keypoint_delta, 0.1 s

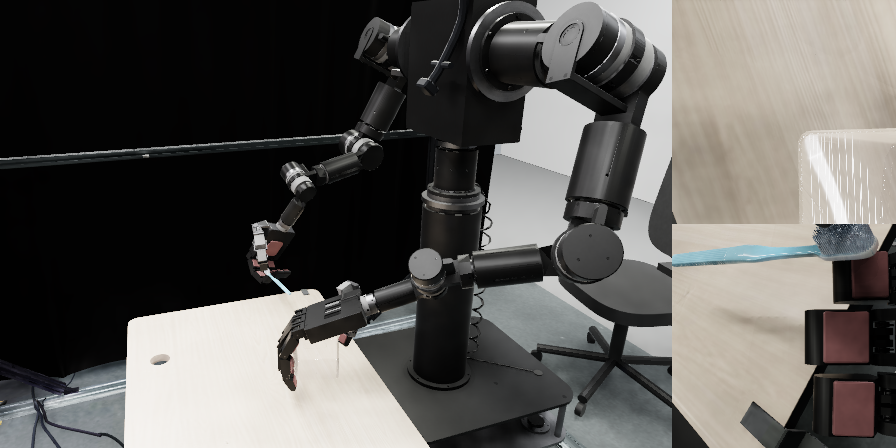R -231 740 1529, -67 34 -66, 24 94 24, 15, tips -22 93 159, -32 118 148, -41 124 111, -38 144 87. L -12 708 1052, -33 52 78, 57 -55 61, 96, tips -36 -92 161, 22 -200 200, 15 -221 173, 6 -239 143. Camera 804, 0 34 94, 100 0 0

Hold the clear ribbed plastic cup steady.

R498489491501504502498496500t500500500i500500500m500500500r500501500 L496494510492502496499497500t500500500i500500500r500500500
